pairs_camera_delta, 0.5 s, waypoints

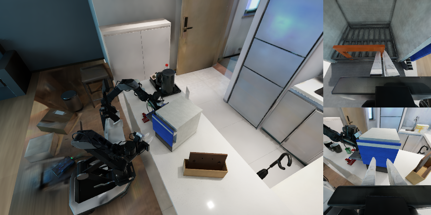R -72 179 937, 60 -49 63, 80 42 -44, 30. L 22 76 1216, 60 76 -25, -76 45 -46, 10. Camera 1055, 0 -71 -70

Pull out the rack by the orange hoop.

R: position x=+0 y=+0 z=+0 rotation rx=+0.0 ry=+0.0 rz=+0.0 grip=+1 | L: position x=-39 y=-33 z=+35 rotation rx=+0.2 ry=-0.5 rz=+0.2 grip=-10
